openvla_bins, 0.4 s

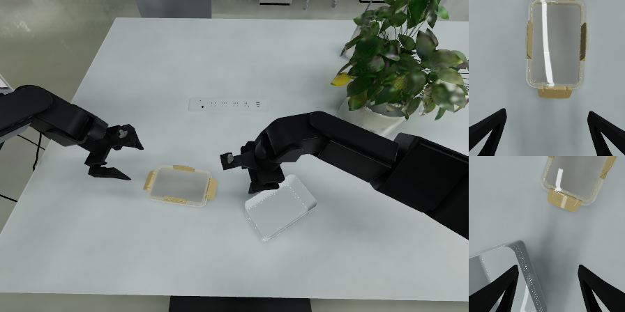R 37 56 524, -35 53 77, -23 -85 48, 66. L -271 16 554, 42 49 76, -14 87 -48, 90. Base. Camera 593, 0 -49 -87

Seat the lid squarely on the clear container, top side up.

86 121 129 130 140 163 211 128 134 138 130 128 127 230 128 128 128
